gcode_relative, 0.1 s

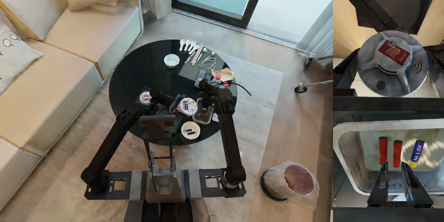R 441 -262 44, 1 0 -100, -93 36 -1, 21. L 326 -132 269, -47 -87 16, 87 -49 -10, 96. Camera -144 -14 1129, 47 -1 -88, -2 -100 0

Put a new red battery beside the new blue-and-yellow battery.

T1 G91 G1 X0.0 Y-0.4 Z-5.7 A0.0 B0.0 C0.0 S20.0
T2 G91 G1 X0.0 Y0.0 Z0.0 A0.0 B0.0 C0.0 S54.3
